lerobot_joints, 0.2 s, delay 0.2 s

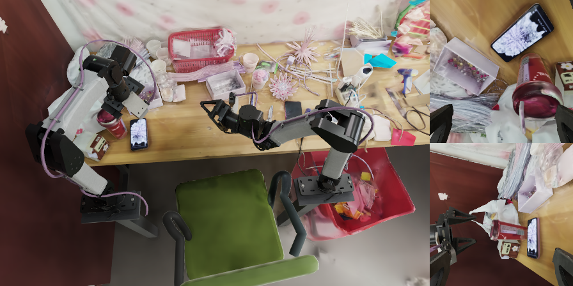R joints 60 102 44 50 7 77, 264 17 203, 60 79 -14, 11 -25 -96, 89. L joints -24 91 90 -79 -9 104, 293 294 233, 21 7 -98, -77 62 -12, 89. Camera -261 26 1040, 42 -3 -91, -8 -100 -1
{"right_j1.pos": 59.9, "right_j2.pos": 101.8, "right_j3.pos": 43.9, "right_j4.pos": 49.8, "right_j5.pos": 7.0, "right_j6.pos": 77.3, "right_grip.pos": 99, "left_j1.pos": -24.5, "left_j2.pos": 91.0, "left_j3.pos": 89.6, "left_j4.pos": -79.2, "left_j5.pos": -8.7, "left_j6.pos": 104.2, "left_grip.pos": 99}

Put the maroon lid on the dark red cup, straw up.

{"right_j1.pos": 59.9, "right_j2.pos": 101.8, "right_j3.pos": 43.9, "right_j4.pos": 49.8, "right_j5.pos": 7.0, "right_j6.pos": 77.3, "right_grip.pos": 100, "left_j1.pos": -25.1, "left_j2.pos": 89.7, "left_j3.pos": 89.1, "left_j4.pos": -78.2, "left_j5.pos": -8.7, "left_j6.pos": 104.1, "left_grip.pos": 100}
